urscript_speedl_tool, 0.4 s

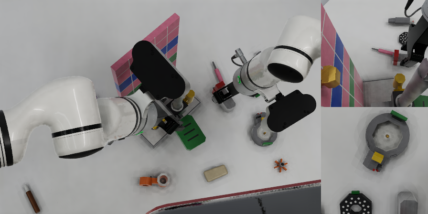R 145 789 334, -13 97 23, -86 1 -51, 37. L 15 692 258, 34 86 37, 67 6 -74, 40. Camera 831, 0 93 36, 100 0 0

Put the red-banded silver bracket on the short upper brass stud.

speedl(in_tool([0.001, 0.000, 0.021, 0.00, 0.00, 0.00]), a=5) # right
rq_move(104) # right
speedl(in_tool([0.000, 0.000, 0.000, 0.00, 0.00, 0.00]), a=5) # left
rq_move(86) # left
